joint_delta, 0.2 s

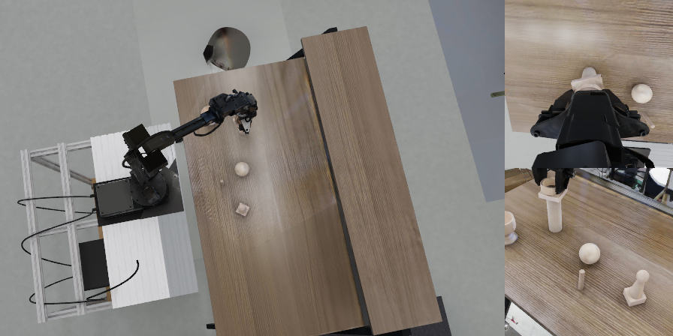R joints 22 7 10 2 74 16, 291 119 120, -1 1 -100, 6 -100 -1, 40. Camera 249 -237 1323, 3 18 -98, 98 -22 -1

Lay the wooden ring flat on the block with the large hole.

R498508498502494497460
